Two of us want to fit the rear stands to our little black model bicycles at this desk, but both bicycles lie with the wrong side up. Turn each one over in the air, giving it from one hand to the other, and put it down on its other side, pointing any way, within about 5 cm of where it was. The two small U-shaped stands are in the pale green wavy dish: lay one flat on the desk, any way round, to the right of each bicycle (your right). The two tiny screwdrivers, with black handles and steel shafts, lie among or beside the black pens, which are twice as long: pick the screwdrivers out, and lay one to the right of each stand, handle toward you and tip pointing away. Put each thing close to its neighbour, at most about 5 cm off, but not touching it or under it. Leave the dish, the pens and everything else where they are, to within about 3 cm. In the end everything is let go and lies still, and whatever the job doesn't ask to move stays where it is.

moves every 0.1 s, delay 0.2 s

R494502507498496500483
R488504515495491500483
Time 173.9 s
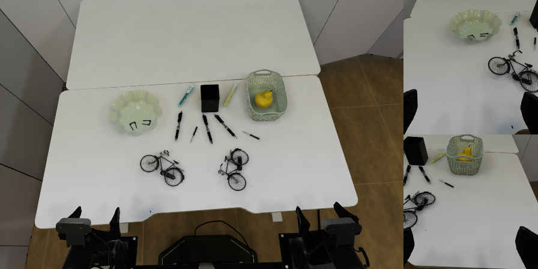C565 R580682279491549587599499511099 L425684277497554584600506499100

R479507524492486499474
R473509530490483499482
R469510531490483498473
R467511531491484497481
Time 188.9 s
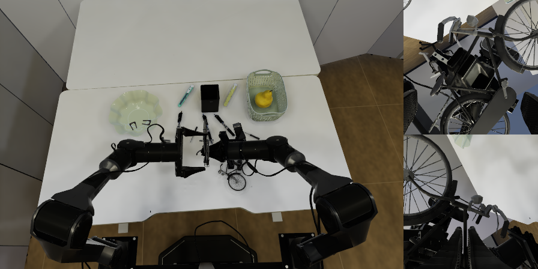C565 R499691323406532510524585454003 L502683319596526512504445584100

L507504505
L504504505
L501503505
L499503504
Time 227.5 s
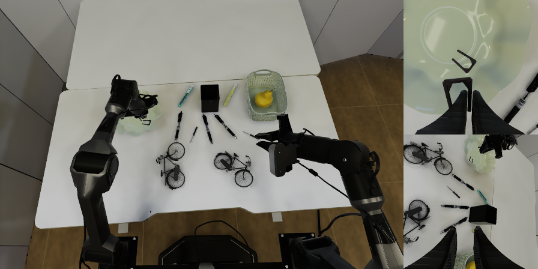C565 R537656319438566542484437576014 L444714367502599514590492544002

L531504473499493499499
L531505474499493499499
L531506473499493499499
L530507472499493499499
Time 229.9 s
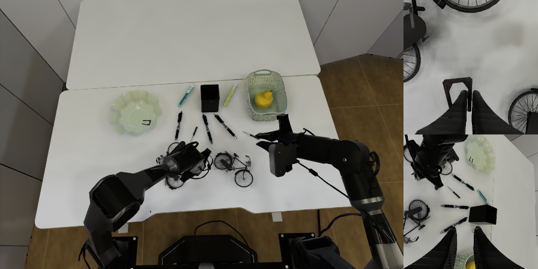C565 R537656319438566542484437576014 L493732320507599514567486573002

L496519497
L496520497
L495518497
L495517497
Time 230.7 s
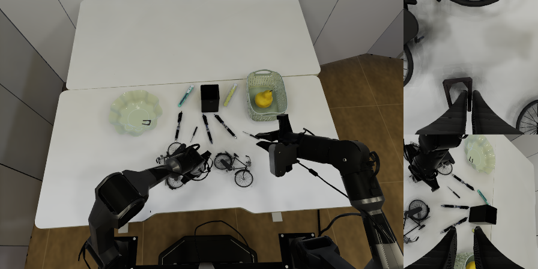C565 R537656319438566542484437576014 L494737320507599514567485573002

L495511497
L495511497
L495511497
L496508497
L497505499
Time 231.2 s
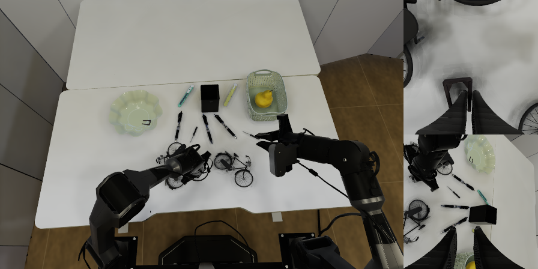C565 R537656319438566542484437576014 L493739320506599513567486573002

L499502500
hold
hold
L499501500500500500514
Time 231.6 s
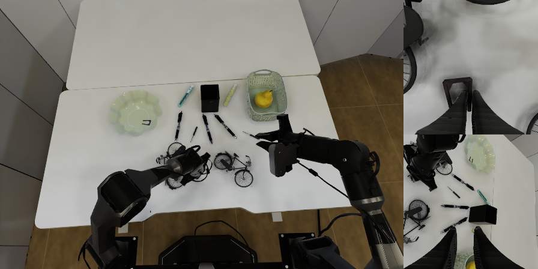C565 R537656319438566542484437576014 L493740319505599512566487574002

L499501500500500500510
L499500500500500500506
hold
hold
hold
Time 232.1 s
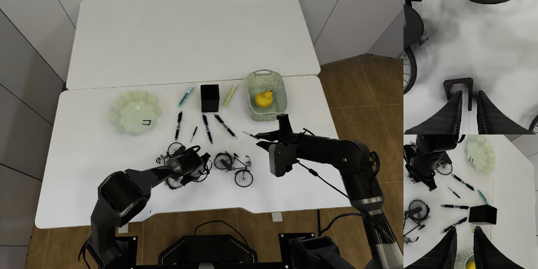C565 R537656319438566542484437576014 L492740319505599512566487574012

L500493500
L500487500
L500472500
L501456501
L494456511500497500500
L486464521500494500500
L479473527500492501500
L477477528500491501500
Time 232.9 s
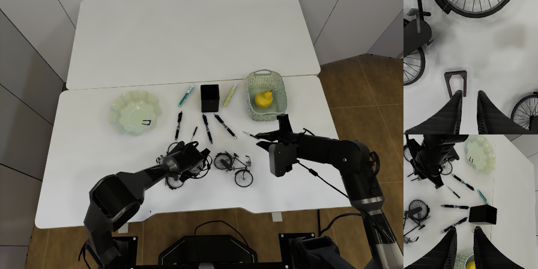C565 R537656319438566542484437576014 L490729322504599513565487575012

L477478528500491500500
L477479529500491500500
L476480530500491500500
L476482530500492500500
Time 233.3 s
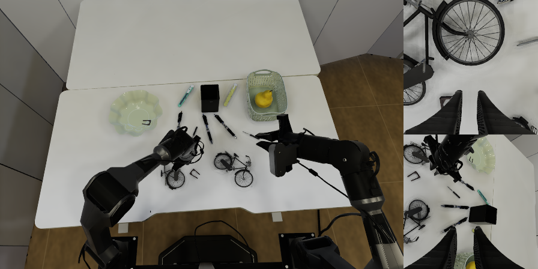C565 R537656319438566542484437576014 L482724332501599514556488582012

L475486529500492501500
L475490528500492501500
L474491528500492500500
L474491528500492500500
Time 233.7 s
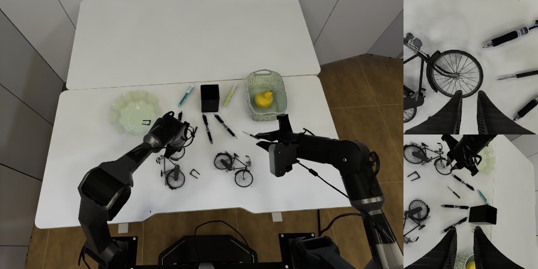C565 R537656319438566542484437576014 L474720342499599515547487587012

L473491529500492500500
L473491528500492500500
L473491528500493500500
L473492527500493500500
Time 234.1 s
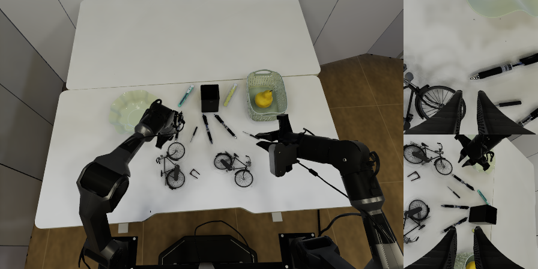C565 R537656319438566542484437576014 L464718351497599516538486591012

L473493527500493500500
L473494527500492499500
L472495527500492499500
L472496527501492499500
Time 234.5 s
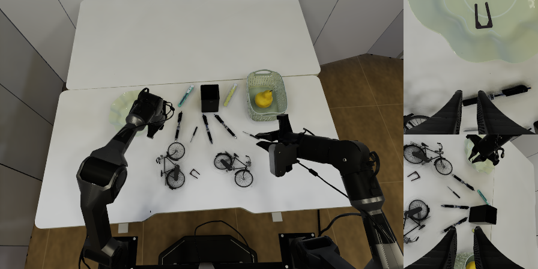C565 R537656319438566542484437576014 L453717362495598517529485595012

L472499526501492498500
L473502525501492498500
L475508525500492498500
L477512523500492498500
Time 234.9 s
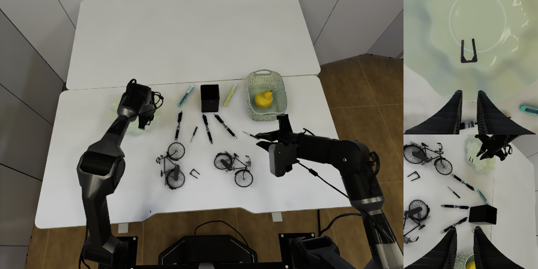C565 R537656319438566542484437576014 L444718370494598518520483597012

L486508515499494498500
L491510511499494497500
L494511510499494497500
L496513510500494497500
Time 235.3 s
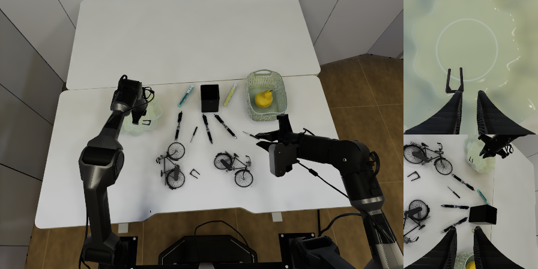C565 R537656319438566542484437576014 L436723376493598518513483598012

L497510508500495497500
L499508504499497498500
L501505502
L503504501499499499500
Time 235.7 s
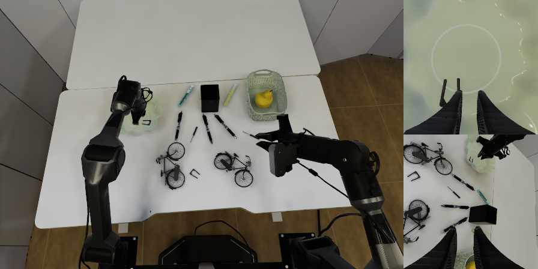C565 R537656319438566542484437576014 L434729377493599515508485599012

L503504500498499499500
L503505500
L503505500498500499500
L503504500
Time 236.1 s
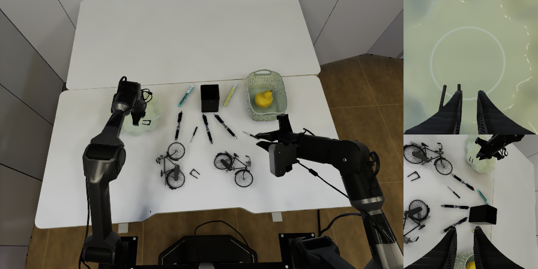C565 R537656319438566542484437576014 L434732377493599513507487599012

L503501500
L503498500
L503496501
L503496501
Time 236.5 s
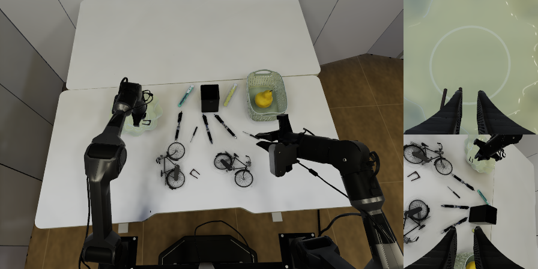C565 R537656319438566542484437576014 L434733377493599512507488599012

L503496501
L503496501
L503496500
L502497499
L502498499
hold
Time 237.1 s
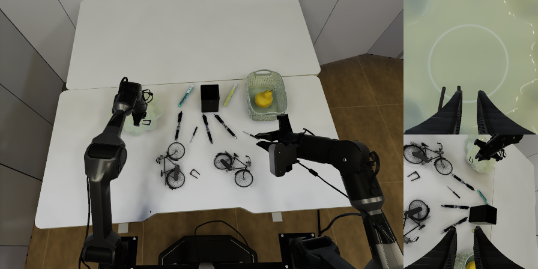C565 R537656319438566542484437576014 L434733377494599512507488599012

hold
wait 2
L503504498498500499500
L506508496496500497500
L505513495495500498500
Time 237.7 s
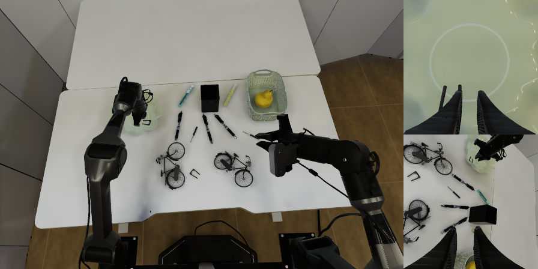C565 R537656319438566542484437576014 L435733377494599512507488599012

L503517494495500499500
L501517495496501500500
L500516496497501500500
L500513496
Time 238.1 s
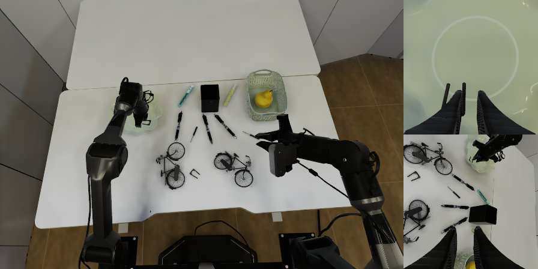C565 R537656319438566542484437576014 L436736376496600508506493600012

L500512497498501500500
L500510497
L499509497
L500507498
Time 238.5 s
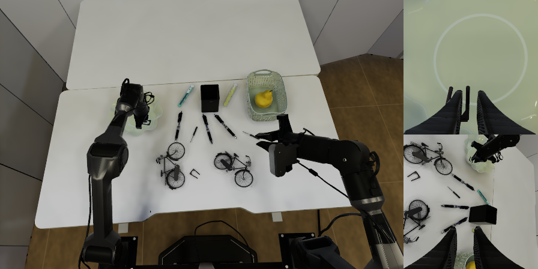C565 R537656319438566542484437576014 L436738375496600506506494600012

L499507498
L499507498
L499507498
L499506498
L500504500
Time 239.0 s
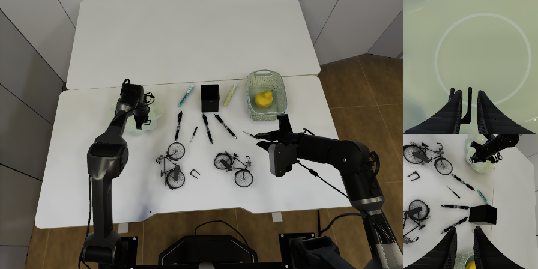C565 R537656319438566542484437576014 L436739375496600505507495600012

L500502501500500500488
L500502501500499500488
L499502500
hold
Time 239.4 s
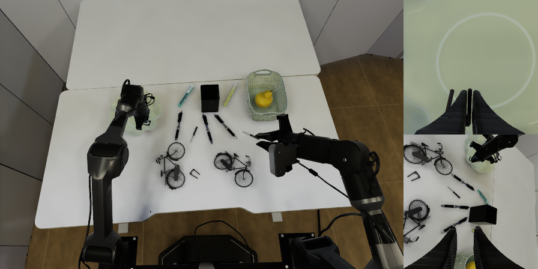C565 R537656319438566542484437576014 L436739375496600505507495600003

hold
L500498501
L500494502501500500499
L500485504503500500499
L500477506505500500499
L500466508507500499499
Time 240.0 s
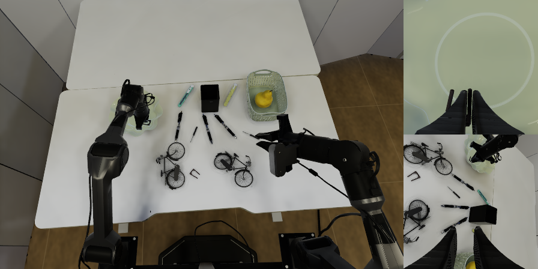C565 R537656319438566542484437576014 L436739375496600505507495600003

L500455510510500499499
L500460508509500499499
L500472505506500500499
L500484502
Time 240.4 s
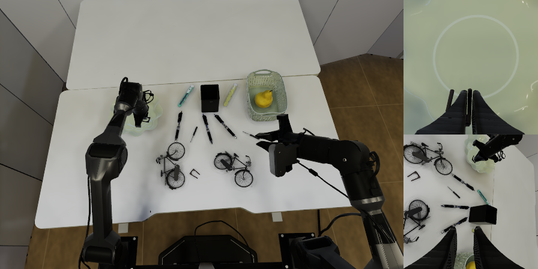C565 R537656319438566542484437576014 L436731377497599511507489599003

L500490501
L500490501
L500489501
L500490501
L500493500
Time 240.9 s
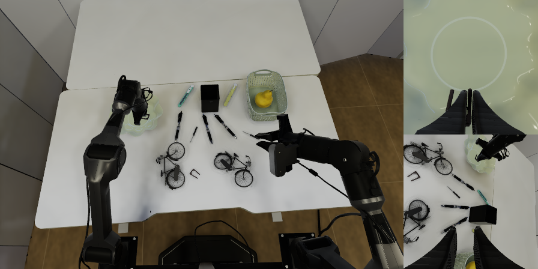C565 R537656319438566542484437576014 L436730377497599513507487599003

L500496500
hold
hold
hold
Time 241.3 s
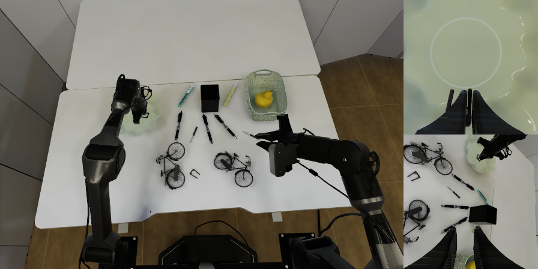C565 R537656319438566542484437576014 L436728378497599514507486599003

R507500504500503500500 L508491497501502500499
R514500507500506500500 L516481494502505500499
R523500511500509500500 L524474491503509500499
R528500513500511500500 L529471489503511500499
R531500513500512499500 L533474487503512500499
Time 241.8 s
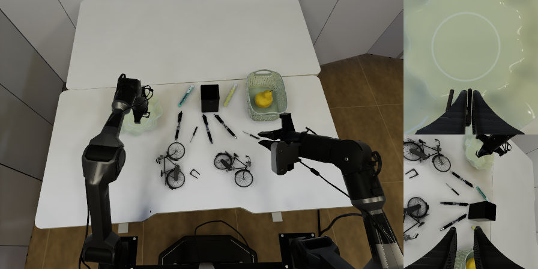C565 R540656321440566545488437577014 L440723377498599517510484598003

R531500513500512500500 L535477485503512501499
R532499512500512500500 L537481484502513501499
R533499513500512499500 L537484484502513501499
R522500508500508499500 L537487484502513501499
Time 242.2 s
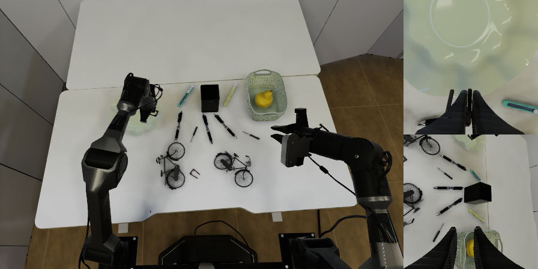C565 R550656326447566552498437578014 L452714373501598521523480595003

R511499504500504500500 L538489484502513501499
R504499502 L539491484502514501499
R502499501 L539492485502514501499
L539493485502514501499
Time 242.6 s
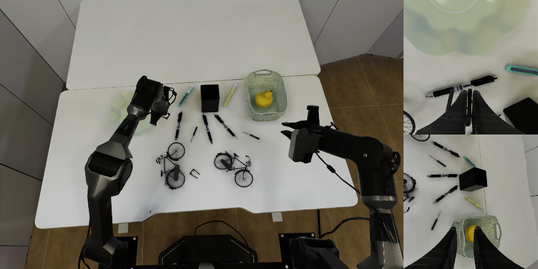C565 R555656328450566556504437578014 L464710368503597522536478591003

L539494485502513501499
L540495484502513501499
L540495484502513501499
L540495484502514501499
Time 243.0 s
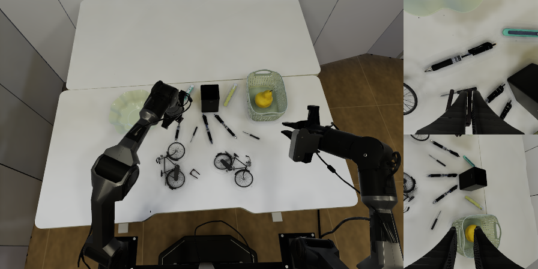C565 R555656328450566556504437578014 L478708363506597523549477584003

L540495485503514501499
L540497485503514501499
L540499484503513501499
L540501484502513501499
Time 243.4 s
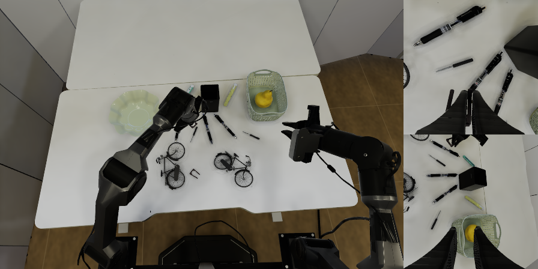C565 R555656328450566556504437578014 L493706357510596524563475574003

L541503484502513501499
L540504484502514501499
L540505482503514501499
L539505482503514501499
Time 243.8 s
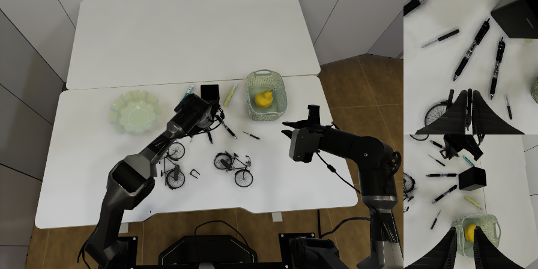C565 R556656328450566556504437578014 L505706353513596525571473565003

L540506482503514501499
L541506483504514500499
L540507483504514500499
L540508482504514500499
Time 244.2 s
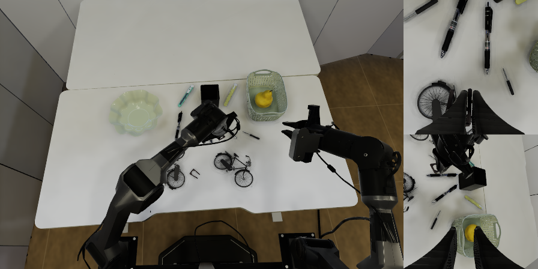C565 R556656328450566556504437578014 L517707346517595525580472552003

L541508483504514500499
L541510483505514499499
L541511483505514499499
L539515482505515499499
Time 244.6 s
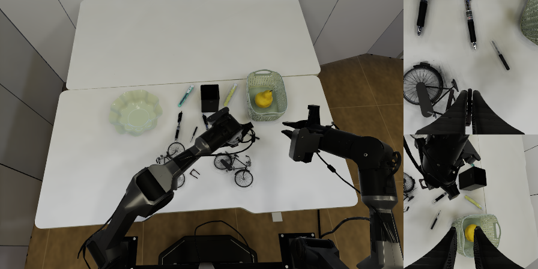C565 R556656328450566556504437578014 L530709340520595525587471539003

L540517483505515499499
L538521484505515500499
L536525485505515500499
L531531488505515501499
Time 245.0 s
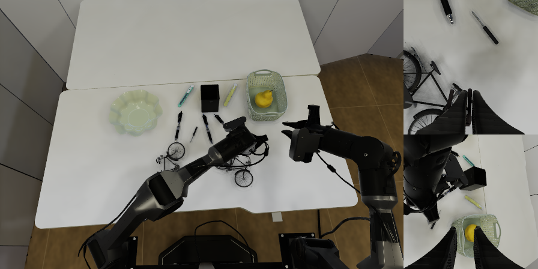C565 R556656328450566556504437578014 L542714333524594525592470523003

L528534490504514501499
L522536494503512501499
L517534496503510501499
L513529498502508500499
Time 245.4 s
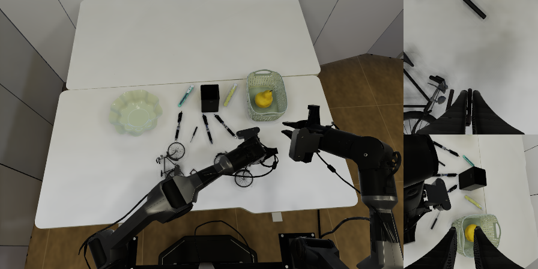C565 R556656328450566556504437578014 L550725329526594524596472508003

L512523500502505499499
L510519502501503499499
L510517503
L509512503
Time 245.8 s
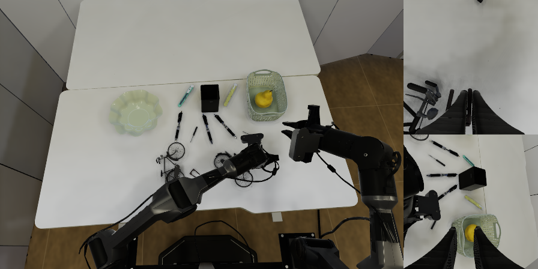C565 R556656328450566556504437578014 L553734329526594523596473502003

L507510502
L505510501
L504511501
L504510501
